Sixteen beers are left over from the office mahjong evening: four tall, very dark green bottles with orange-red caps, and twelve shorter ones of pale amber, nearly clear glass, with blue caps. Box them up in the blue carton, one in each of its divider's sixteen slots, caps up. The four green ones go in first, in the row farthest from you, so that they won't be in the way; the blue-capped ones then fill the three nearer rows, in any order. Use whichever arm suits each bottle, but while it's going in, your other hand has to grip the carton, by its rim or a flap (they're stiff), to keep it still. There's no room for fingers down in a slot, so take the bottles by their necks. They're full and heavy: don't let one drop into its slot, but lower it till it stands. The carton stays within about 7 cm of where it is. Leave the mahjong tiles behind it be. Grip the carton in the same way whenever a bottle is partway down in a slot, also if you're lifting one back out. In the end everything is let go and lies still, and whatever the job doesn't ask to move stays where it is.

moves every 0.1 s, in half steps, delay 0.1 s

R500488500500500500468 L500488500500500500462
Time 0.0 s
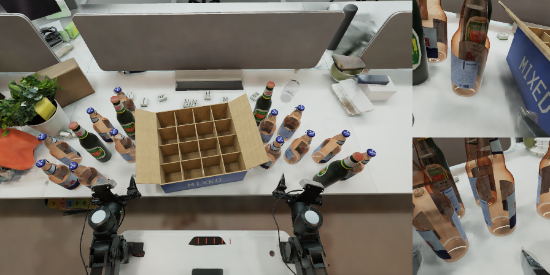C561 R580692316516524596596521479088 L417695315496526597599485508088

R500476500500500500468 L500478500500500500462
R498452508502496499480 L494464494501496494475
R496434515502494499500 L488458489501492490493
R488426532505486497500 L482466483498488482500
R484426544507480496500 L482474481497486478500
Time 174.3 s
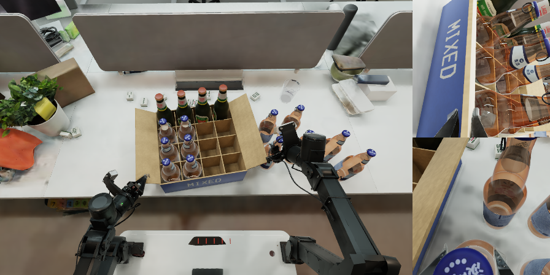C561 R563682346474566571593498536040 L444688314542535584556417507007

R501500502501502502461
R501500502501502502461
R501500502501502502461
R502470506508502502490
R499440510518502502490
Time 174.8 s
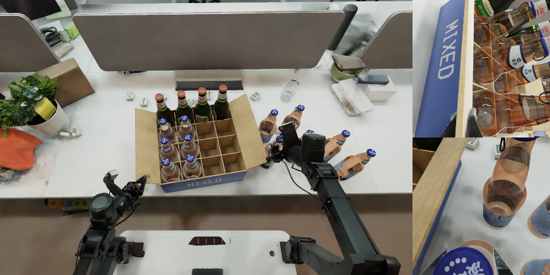C561 R563682346474565571593498536040 L444687314542535584556417506004

R499442510517500503490
R499416513517500503490
R498386516518498502490
R496386519521496503490
R500380522523498502490
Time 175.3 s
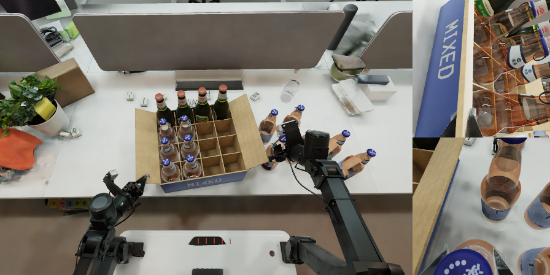C561 R564676345477569569594499533040 L444687314542535584556417506004

R503378519518498502490
R507376517518500502490
R505374518518502502490
R504374517518502502490
R503378515518502502490
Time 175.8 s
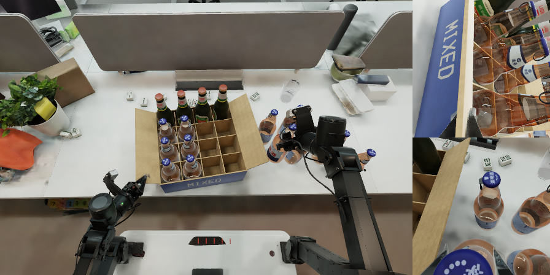C561 R568657346480569570596499529040 L444687314542535584556417506004

R497378514518500502490
R494376513518500502490
R491378511517498503490
R481380511517496503490
R470382508517494503490
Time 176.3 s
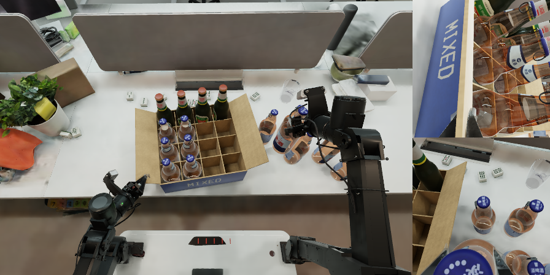C561 R568638348482569570597499526040 L444687314542535584556417506004

R467396508517492503490
R458408509517490503490
R447416511516488502490
R431430515517484503490
R423440515518482505490
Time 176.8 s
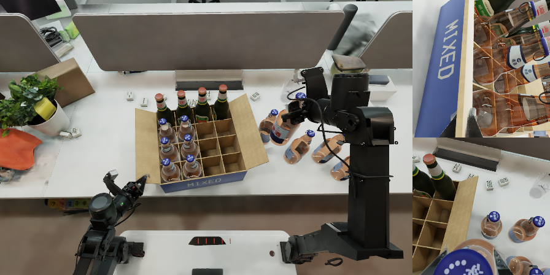C561 R559626350478570568595498532040 L444687314542535584556417506004

R423456518516482506490
R425464521516484506490
R426470523518484505490
R427470525521486505490
R427470527522486507490
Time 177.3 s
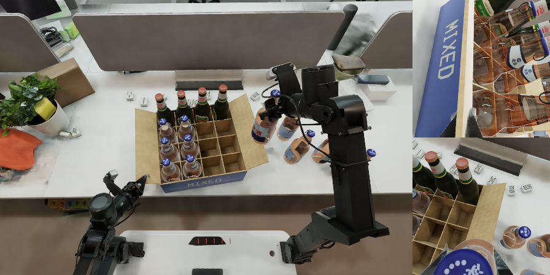C561 R543628352471572563591499542040 L444687314542535584556417506004

R426472533523488509490
R427476535521490510490
R430478535521490510490
R430476535521490510490
R431476537521490510490
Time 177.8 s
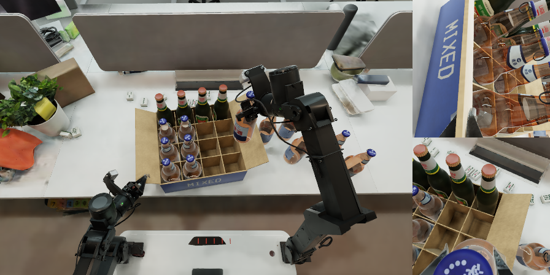C561 R528635357466572560587499550040 L444687314542535584556417506004

R431476537521492510490
R431474537522492512490
R431474537522492512490
R431472537522492512490
R431472537521492513490
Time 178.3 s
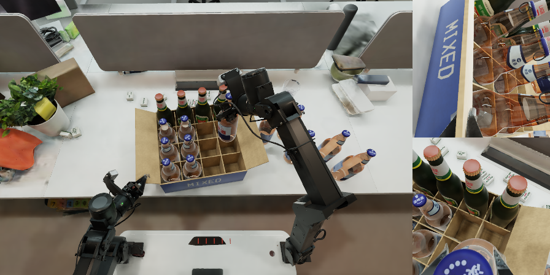C561 R512645363463573557583499555040 L444687314542535584556417506004

R434466535522492514490
R453450527524496515490
R459446525524496515490
R465444526523496513490
R465450526521496513490
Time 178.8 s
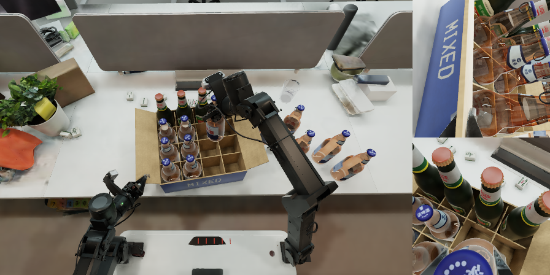C561 R503651367461573556581499558040 L444687314542535584556417506004

R468450521521496513490
R472444516522496514490
R477438516522496514490
R478440517522496514490
R478446517522496514490
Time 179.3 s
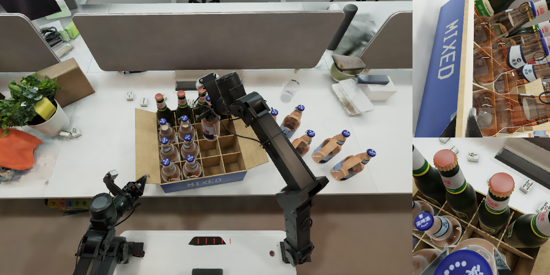C561 R499654369460573556581499559040 L444687314542535584556417506004

R478448514522496514490
R478450514519496514490
R484450508517498510490
R487450506517498510490
R490450507515498512490
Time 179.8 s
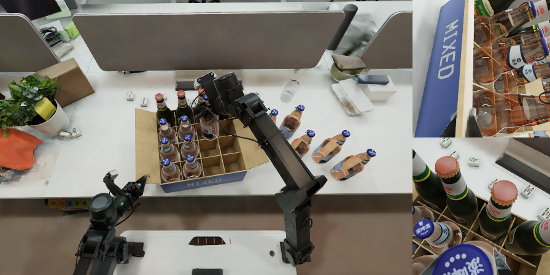C561 R497654370459571557580498560040 L444687314542535584556417506004

R490448507515498512490
R490448507515496512490
R490448507515498512490
R490452507514498510490
R492456506513498508490
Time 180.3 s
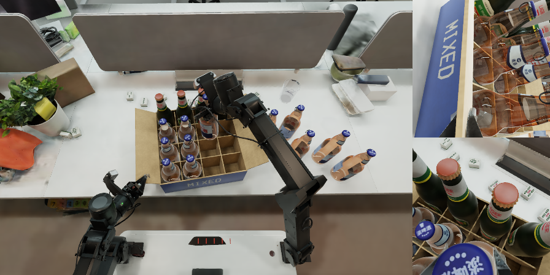C561 R497653371458570558580498560040 L444687314542535584556417506004

R495466503510498508490
R497480499505498504490
R501490497
hold
hold
